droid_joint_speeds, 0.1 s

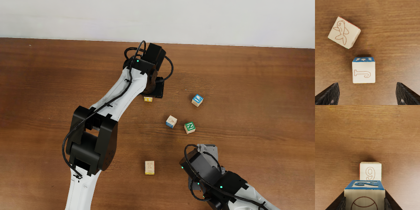R joints 44 70 35 -35 17 40, 209 -110 81, 42 1 -91, 3 -100 1, 30. L joints -22 134 113 -54 -4 -17, 487 73 72, 27 -4 -96, -6 -100 2, 61. Camera 37 26 906, 43 1 -90, 5 -100 1

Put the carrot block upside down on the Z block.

[0.02, -0.01, -0.01, -0.01, 0.00, 0.01, 0.82, -0.03, 0.04, 0.03, -0.02, -0.04, -0.02, 0.40]
